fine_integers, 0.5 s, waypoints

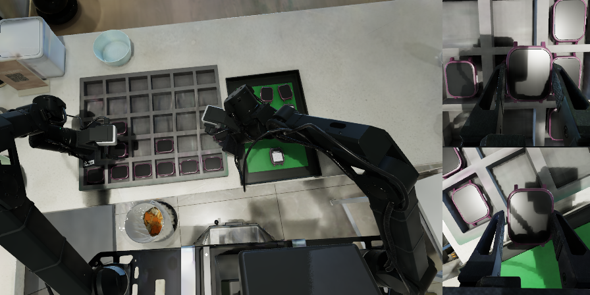R 350 33 94, 19 43 -88, 92 -39 1, 41. L 327 335 87, 2 -50 -87, -100 -4 0, 41. Camera 134 56 799, 25 -1 -97, -6 -100 0
34983,3284,9381,-23426,-15570,-5953,4082,32741,33516,8719,19689,-18934,5339,4086

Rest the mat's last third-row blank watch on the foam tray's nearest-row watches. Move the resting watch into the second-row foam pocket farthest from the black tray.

31629,10090,8551,-19141,-19447,-5089,2980,33222,41497,7693,19880,-18688,5365,2988
